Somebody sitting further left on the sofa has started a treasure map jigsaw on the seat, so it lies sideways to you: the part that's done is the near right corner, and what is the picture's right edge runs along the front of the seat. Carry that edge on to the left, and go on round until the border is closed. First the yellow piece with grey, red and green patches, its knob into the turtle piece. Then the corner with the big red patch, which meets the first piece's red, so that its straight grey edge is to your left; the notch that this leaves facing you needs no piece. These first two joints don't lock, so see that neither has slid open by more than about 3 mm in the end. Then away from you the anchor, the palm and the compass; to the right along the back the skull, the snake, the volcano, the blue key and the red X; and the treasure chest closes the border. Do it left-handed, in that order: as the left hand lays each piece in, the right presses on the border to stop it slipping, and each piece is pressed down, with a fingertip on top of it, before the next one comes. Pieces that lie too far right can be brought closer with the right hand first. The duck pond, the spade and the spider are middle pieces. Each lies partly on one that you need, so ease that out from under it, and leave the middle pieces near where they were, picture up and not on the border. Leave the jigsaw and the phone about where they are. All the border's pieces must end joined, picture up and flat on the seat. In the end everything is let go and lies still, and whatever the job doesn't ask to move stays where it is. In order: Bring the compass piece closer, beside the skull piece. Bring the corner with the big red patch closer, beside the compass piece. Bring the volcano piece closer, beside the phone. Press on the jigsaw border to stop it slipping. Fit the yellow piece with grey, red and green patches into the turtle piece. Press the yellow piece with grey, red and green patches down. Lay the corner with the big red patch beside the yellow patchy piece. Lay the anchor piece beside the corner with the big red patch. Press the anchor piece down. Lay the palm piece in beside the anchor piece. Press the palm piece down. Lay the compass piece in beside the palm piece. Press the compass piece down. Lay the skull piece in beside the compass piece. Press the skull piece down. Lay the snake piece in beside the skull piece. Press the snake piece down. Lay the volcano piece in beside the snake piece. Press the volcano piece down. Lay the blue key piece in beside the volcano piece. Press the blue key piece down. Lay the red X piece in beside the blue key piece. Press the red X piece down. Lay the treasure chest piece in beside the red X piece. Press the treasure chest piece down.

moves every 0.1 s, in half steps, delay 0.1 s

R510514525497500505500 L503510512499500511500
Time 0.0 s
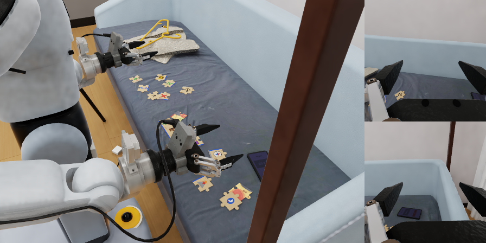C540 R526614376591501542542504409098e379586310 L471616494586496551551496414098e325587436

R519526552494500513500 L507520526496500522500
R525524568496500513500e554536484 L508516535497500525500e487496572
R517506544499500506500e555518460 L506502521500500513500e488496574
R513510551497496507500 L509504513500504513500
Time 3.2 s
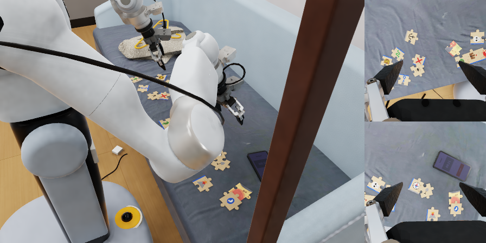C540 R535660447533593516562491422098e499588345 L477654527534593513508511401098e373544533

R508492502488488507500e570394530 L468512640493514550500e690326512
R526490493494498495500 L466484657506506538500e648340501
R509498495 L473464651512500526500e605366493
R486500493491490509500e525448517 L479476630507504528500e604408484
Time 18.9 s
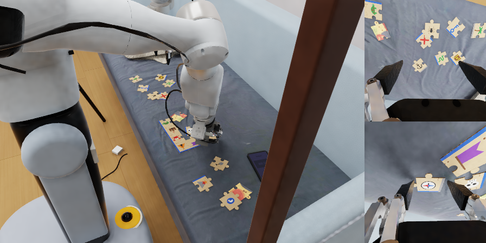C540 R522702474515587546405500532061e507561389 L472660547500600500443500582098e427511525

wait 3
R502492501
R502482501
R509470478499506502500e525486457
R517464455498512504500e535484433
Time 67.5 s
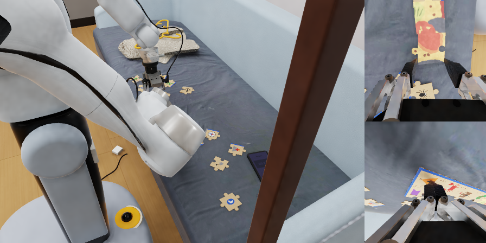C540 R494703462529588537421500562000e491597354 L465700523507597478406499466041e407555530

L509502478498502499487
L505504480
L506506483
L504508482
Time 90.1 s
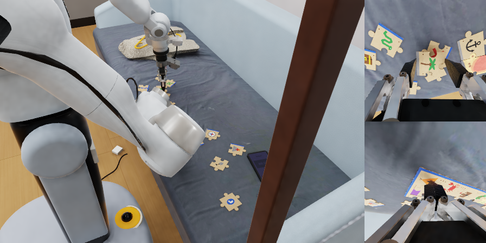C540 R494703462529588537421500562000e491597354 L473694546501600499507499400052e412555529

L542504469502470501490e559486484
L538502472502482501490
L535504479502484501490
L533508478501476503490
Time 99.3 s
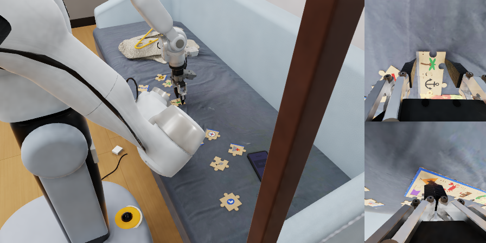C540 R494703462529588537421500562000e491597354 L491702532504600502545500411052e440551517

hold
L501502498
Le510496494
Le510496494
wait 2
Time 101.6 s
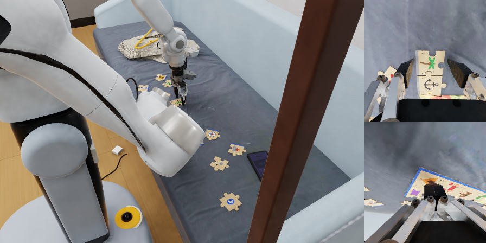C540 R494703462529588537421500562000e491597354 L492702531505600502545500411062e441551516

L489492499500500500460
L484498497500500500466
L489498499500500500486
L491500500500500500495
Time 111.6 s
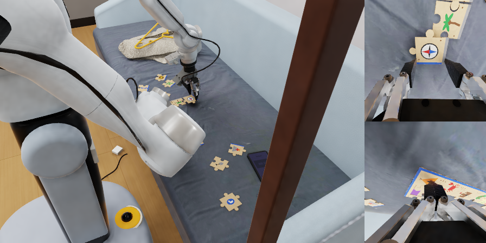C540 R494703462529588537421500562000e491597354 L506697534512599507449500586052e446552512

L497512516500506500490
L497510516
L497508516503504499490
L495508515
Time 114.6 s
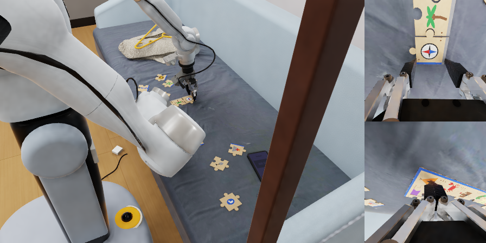C540 R494703462529588537421500562000e491597354 L505702539513599506456500590052e446557510

hold
L500502500
hold
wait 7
L500502500500500500514
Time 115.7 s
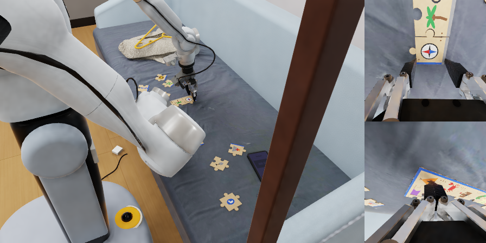C540 R494703462529588537421500562000e491597354 L505702539513599507456500590052e446557510

L500502500500500500511
L500500500500500500508
hold
hold
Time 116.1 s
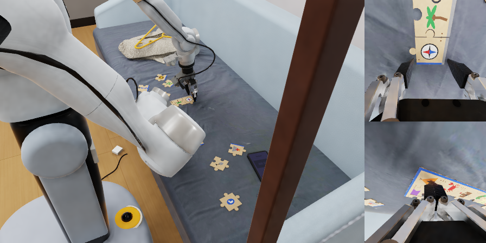C540 R494703462529588537421500562000e491597354 L505702539512599507456500590062e446557510

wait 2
L502492501
L502486501
L492488498500500500460
L482494496500500500460
L478500491502500501467
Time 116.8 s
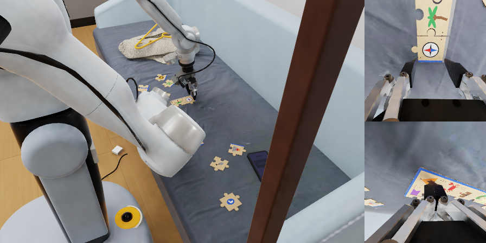C540 R494703462529588537421500562000e491597354 L505701538513599506456500590042e445555511

L483500494502500501486
L486502493500500500495
L487504496
L486506497
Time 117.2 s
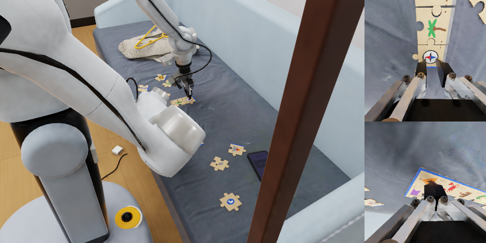C540 R494703462529588537421500562000e491597354 L501701536513599507457499590018e444553513

L494504499
L496504503
L498504504
L497506501
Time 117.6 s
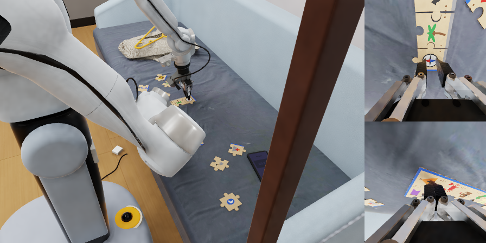C540 R494703462529588537421500562000e491597354 L500701536513599507457499590018e444553513

L499506502
L500504500
hold
hold
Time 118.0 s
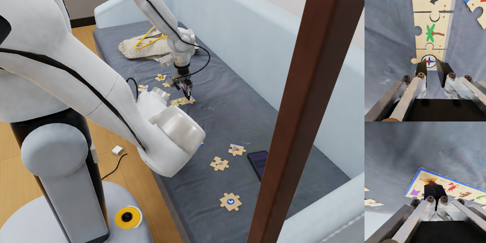C540 R494703462529588537421500562000e491597354 L500702537513599507456499590018e444553513

hold
hold
L498504499
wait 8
L499496497
L499490497
L500476487497490501500
L502464479497482501500
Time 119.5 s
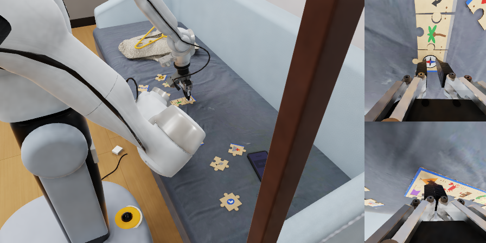C540 R494703462529588537421500562000e491597354 L500701536512599507455499589018e444552513

L508466460494472499540
L510474443493464501540
L506484436493462501535
L509488435493462501516
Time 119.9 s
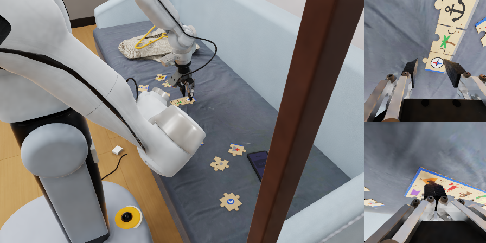C540 R494703462529588537421500562000e491597354 L500696528510599506437501577053e443548516

L506492441493462501506
L509496440493462501500
L504498437494462504500
L505500436494462504500
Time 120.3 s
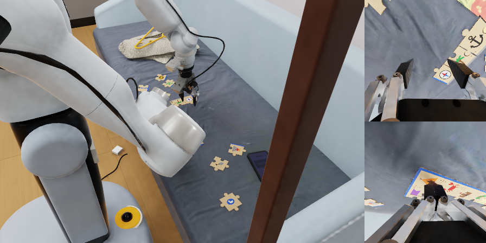C540 R494703462529588537421500562000e491597354 L501695517507600505417503556063e443548516

L507498435495462502500
L506498436495462502500
L505500434495462502500e495524496
L505502434495462502500e496526494
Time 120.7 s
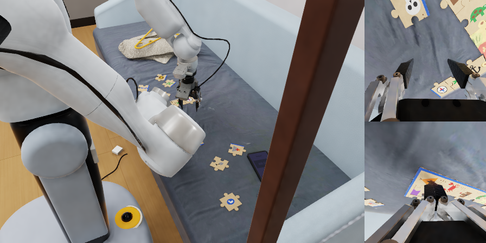C540 R494703462529588537421500562000e491597354 L502695505504600504405503530063e443551514

L505504436494464504500
L505504449496470505500
L507502459496476503500
L503506470497482501500
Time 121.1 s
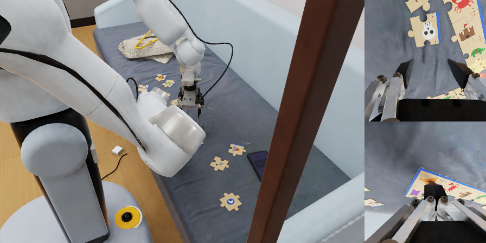C540 R494703462529588537421500562000e491597354 L502696494501600501400501506063e444555512

L502508477500486500500
L503510479500488500500
L505508480497490501500
L505506485497490501500
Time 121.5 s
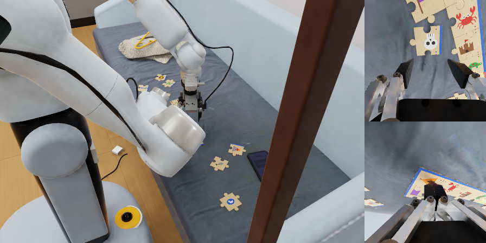C540 R494703462529588537421500562000e491597354 L502698489500600501400500496063e444558511

L505506489500490500500
L504506487500492500500
L504504487498494499500
L503500493
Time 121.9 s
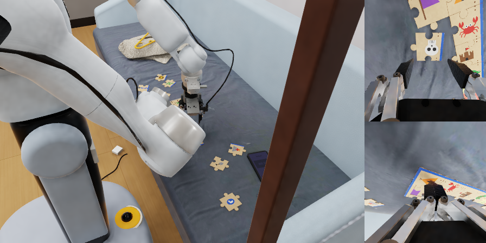C540 R494703462529588537421500562000e491597354 L503699487499600501401499490063e445560509

hold
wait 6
L502506501
L502512501
L500516500
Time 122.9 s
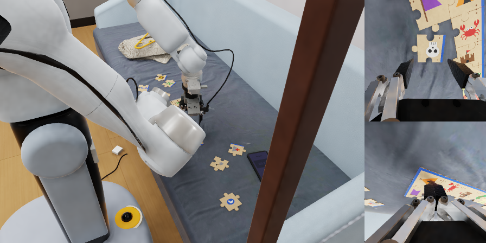C540 R494703462529588537421500562000e491597354 L503700487500600500401500488063e445561509

L499516497
L499512497
L501508498
hold
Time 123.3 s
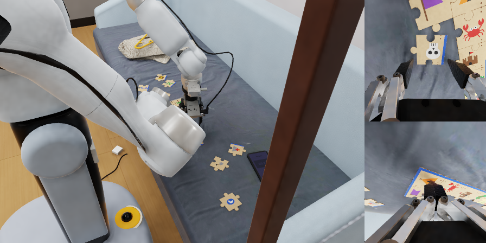C540 R494703462529588537421500562000e491597354 L503702487500600500401500488063e445562508

hold
hold
hold
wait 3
L498500499502500501476
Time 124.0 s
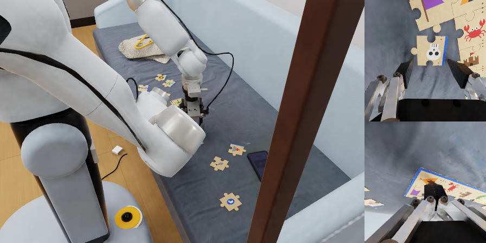C540 R494703462529588537421500562000e491597354 L503703486500600500401500489063e445563508

L498500499500500500476
L500500500500500500483
L499500502500500500490
L499500502500500500490
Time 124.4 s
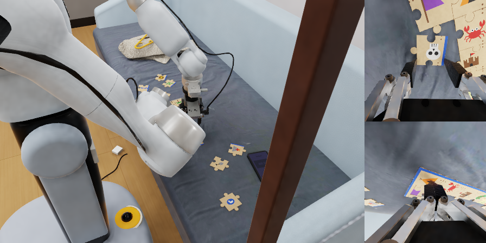C540 R494703462529588537421500562000e491597354 L503703486500600500401500489050e445562508

L499500502500500500490
L501480516500508500490
L504462529500516500490
L507468526502558501490
L504486511502596501490
L498498499502610501490
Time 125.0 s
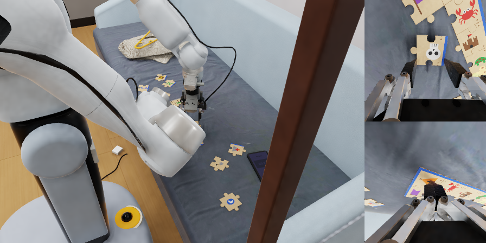C540 R494703462529588537421500562000e491597354 L504698490500600500402500519050e446557509

L501498503500610500490e520482487
L501498503502610501490e516484490
L500498500500608500490
L501498498500610500490
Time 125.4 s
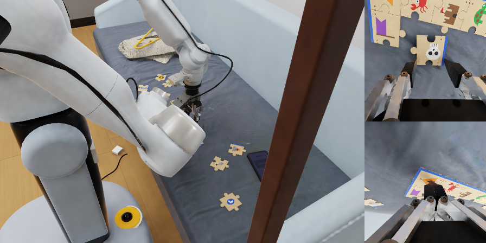C540 R494703462529588537421500562000e491597354 L504698490500600500447500585050e451553506

L499498502502610501490
L497498501502610501490
L497496501502610501490
L503490530502578501490
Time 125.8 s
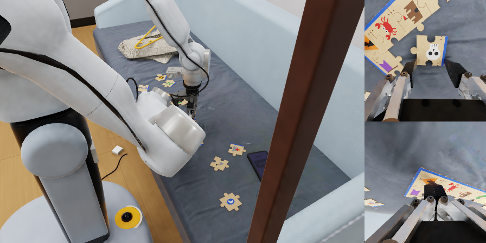C540 R494703462529588537421500562000e491597354 L505698489501600500526500596050e457548502

L507484554502548501490e501484503
L514486576503536499490e492494512
L514494571501534498490
L514498571503536499490
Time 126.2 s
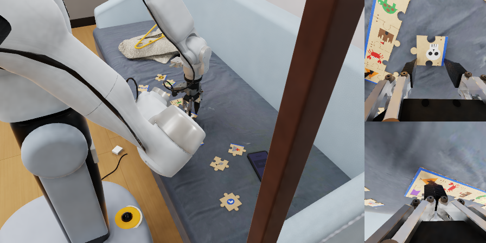C540 R494703462529588537421500562000e491597354 L506696499501600499561500579050e458545501

L512498571502536501490
L513500564502534501490e491518505
L510504558503528499490e488522507
L509504542501520498490
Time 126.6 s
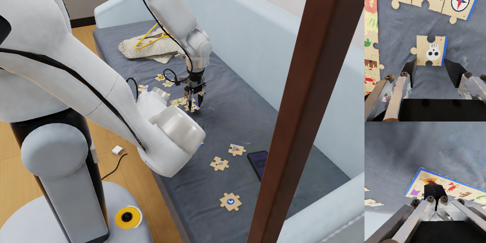C540 R494703462529588537421500562000e491597354 L508696511500600500580500560050e458547500

L505510531500516500490
L506514525500512500490
L504516520500510500490
L503512517502508501490
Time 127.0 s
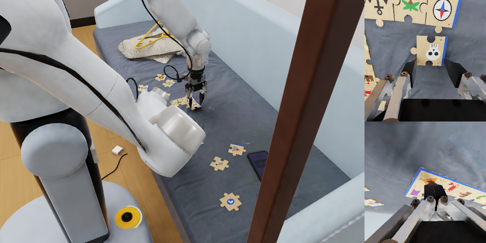C540 R494703462529588537421500562000e491597354 L509698517501600499586500551050e457551500

L504508515502508501490e489520504
L504508511500508500490e488520506
L505510509499504497490
L503510512501506498490
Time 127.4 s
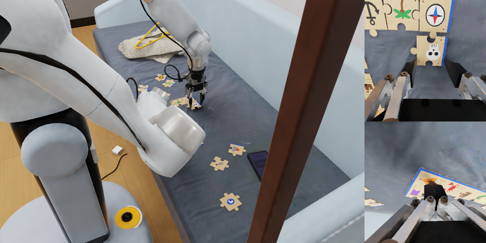C540 R494703462529588537421500562000e491597354 L509700520500600500589500546050e456555500

L503506508
L502502505
hold
hold
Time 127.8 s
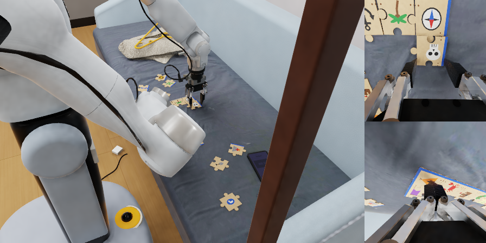C540 R494703462529588537421500562000e491597354 L510701521501600500590499544050e455557500

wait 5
L499500497500498500490
L499500497500496500490
L501502498
L502502501
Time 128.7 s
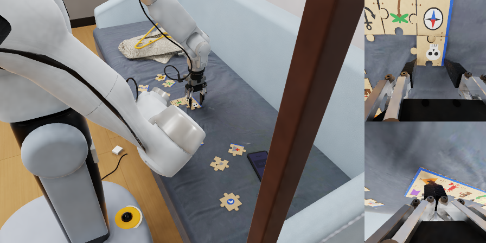C540 R494703462529588537421500562000e491597354 L509701521501600501589499545050e455557500

hold
hold
hold
hold
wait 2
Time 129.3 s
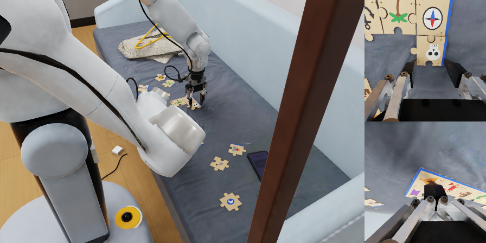C540 R494703462529588537421500562000e491597354 L509702521501600500589499545050e455557500

hold
hold
L500502500
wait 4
L503502499
L501502498
hold
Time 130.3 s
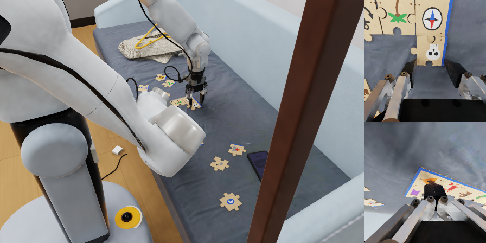C540 R494703462529588537421500562000e491597354 L510702522501600501589499546050e455558500

hold
L499504497
Le493510505
Le493508505
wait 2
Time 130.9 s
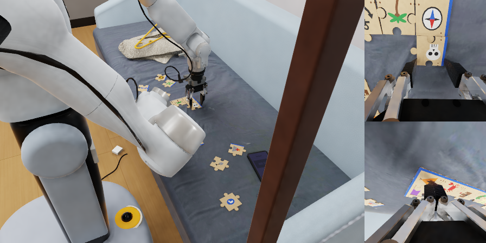C540 R494703462529588537421500562000e491597354 L510702521501600501589499546050e454558500

hold
L498496499
L498492499
L500492500
L504494506
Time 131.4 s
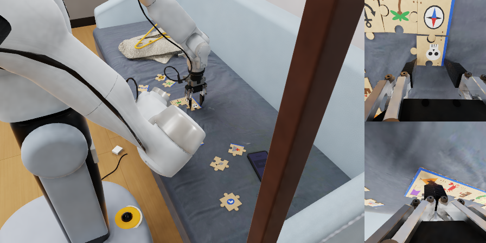C540 R494703462529588537421500562000e491597354 L509702520501600500589499545050e454558501

L504496506498498499490
L504496506496498498490
L501500507
L498502508
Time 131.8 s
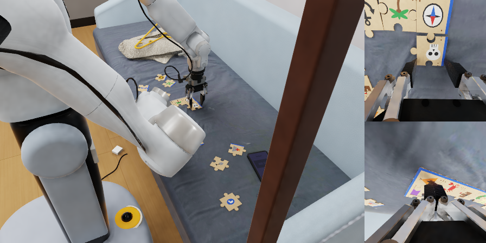C540 R494703462529588537421500562000e491597354 L510701520501600498589500546050e454557501

L500502504
hold
hold
hold
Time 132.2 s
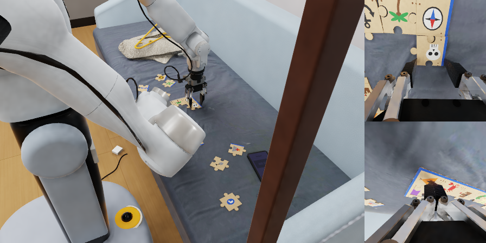C540 R494703462529588537421500562000e491597354 L509702521501600499589499546050e454558501

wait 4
L499498497
L499496497
L500496500
L503496504
L501500503
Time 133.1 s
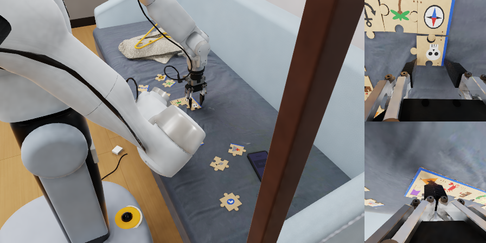C540 R494703462529588537421500562000e491597354 L509701520501600498589500546050e454558501

L501502503
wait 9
L500502500
hold
hold
hold
L501502498
hold
hold
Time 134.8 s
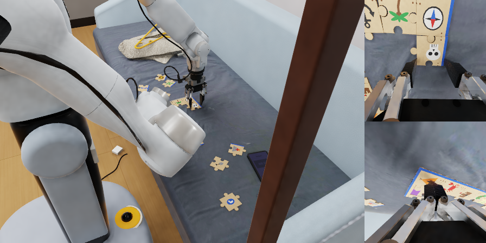C540 R494703462529588537421500562000e491597354 L509702521502600499589499546050e454558501

hold
L500502500
hold
hold
hold
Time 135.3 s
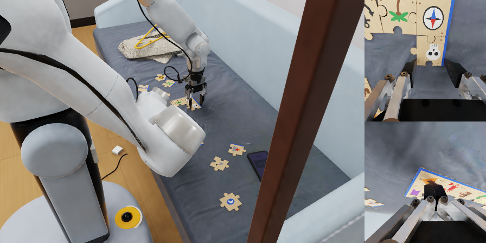C540 R494703462529588537421500562000e491597354 L509702521501600498589499546050e454558501

hold
L501500498500500500514
L500500500500500500511
L500500500500500500508
hold
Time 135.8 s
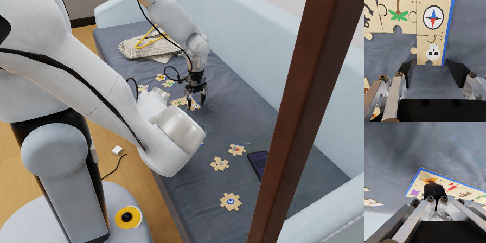C540 R494703462529588537421500562000e491597354 L509702521501600498589499546059e454558501

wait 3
L500494500
L500486500
L497488512500500500460
L494494522501500498460
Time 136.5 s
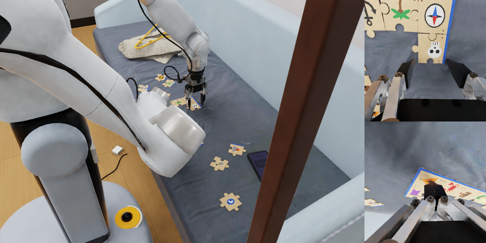C540 R494703462529588537421500562000e491597354 L509701520501600498589500546055e454557501

L490498522502500501469
L492500516502500501488
L495502515
L492506516
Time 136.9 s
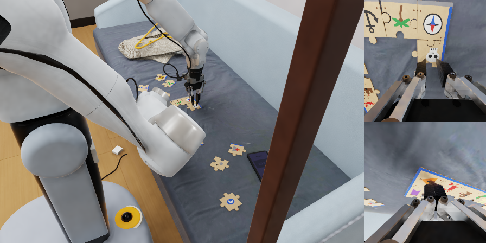C540 R494703462529588537421500562000e491597354 L508701523502600498589500546019e453557503

L490506515e487510509
L493504510e488508510
L499504502
L499504502
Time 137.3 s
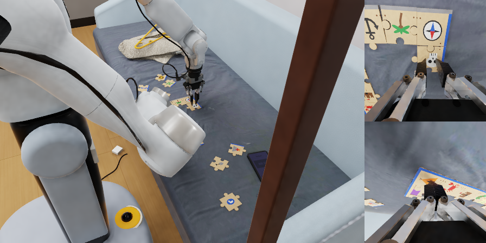C540 R494703462529588537421500562000e491597354 L507702524501600498589499546019e451558504

L498504504
hold
hold
hold
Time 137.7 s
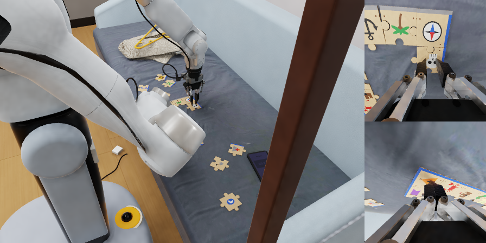C540 R494703462529588537421500562000e491597354 L507702525501600498589499546018e451559503

hold
L500502500
L500504500
hold
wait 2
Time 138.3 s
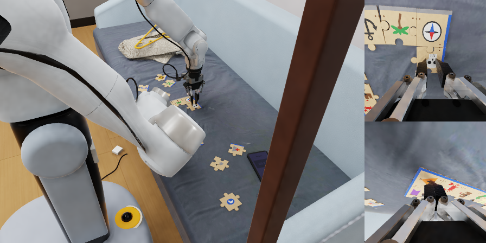C540 R494703462529588537421500562000e491597354 L507702525501600498589500546017e451559503

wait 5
L498496499
L498490499
L489474513500490500500
L481460531503482499500
L487468527501440498540
